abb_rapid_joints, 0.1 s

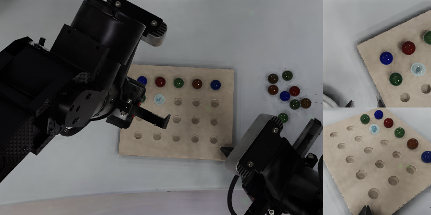R joints 26 89 26 33 -21 -14, 311 -77 16, 55 68 -48, 78 -62 1, 0. L joints -32 110 89 -47 -6 -4, 386 69 46, 32 -13 -94, -46 -88 -4, 22. Camera 162 6 691, 30 0 -95, -3 -100 -1
T_ROB_R: MoveAbsJ [26.4,89.2,26.2,33.4,-20.9,-13.8], vmax, fine, tool0;
T_ROB_R: g_MoveTo 0.0;
T_ROB_L: MoveAbsJ [-32.3,110.3,89.4,-47.2,-5.9,-4.0], vmax, fine, tool0;
T_ROB_L: g_MoveTo 22.1;

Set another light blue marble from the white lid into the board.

T_ROB_R: MoveAbsJ [26.6,89.0,26.3,31.9,-20.4,-13.7], vmax, fine, tool0;
T_ROB_L: MoveAbsJ [-26.1,107.9,88.0,-51.2,0.7,14.6], vmax, fine, tool0;
T_ROB_L: g_MoveTo 21.1;
